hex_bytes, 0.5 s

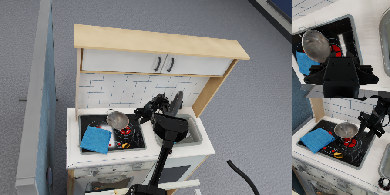R 172 781 607, -34 94 3, 94 35 -5, 24. Camera 912, 18 71 68, 97 -25 0

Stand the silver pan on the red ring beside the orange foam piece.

8397638C88347ED757937
